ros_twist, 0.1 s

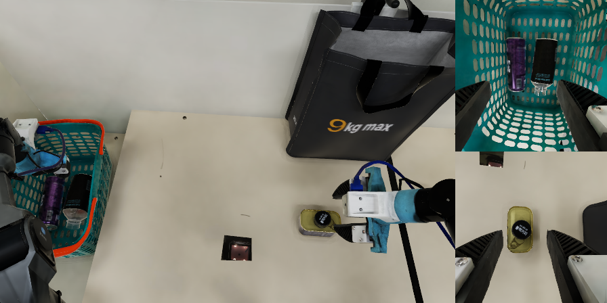R 304 -186 284, 21 46 -86, 97 0 24, 56. L 378 541 218, 12 15 -98, 17 -98 -12, 80. Camera 46 59 974, 50 2 -87, 6 -100 2

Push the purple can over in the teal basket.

right_twist: {linear: {x: -0.002, y: 0.003, z: 0.001}, angular: {x: 0.00, y: 0.00, z: 0.00}}
right_gripper: {position: 0.058}
left_twist: {linear: {x: 0.000, y: 0.000, z: 0.000}, angular: {x: 0.00, y: 0.00, z: 0.00}}
left_gripper: {position: 0.080}
